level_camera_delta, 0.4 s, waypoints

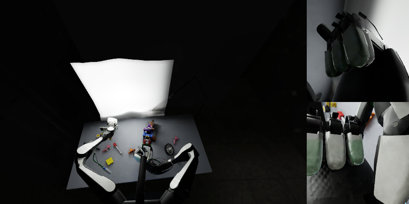R -85 1119 365, 2 82 57, 99 5 -10, 9, tips 44 87 62, 47 56 69, 19 76 -1, 32 72 -13, 47 73 -29. L -395 1142 573, -1 100 -1, -17 0 98, 35, tips 14 -101 67, 19 -43 73, 9 -76 -4, 27 -74 -14, 44 -77 -30. Camera 1200, 1 78 63, 100 -1 0

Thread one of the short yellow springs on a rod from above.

R500494500501499500491t500500500 L500500500500500500506t500501500i500499500
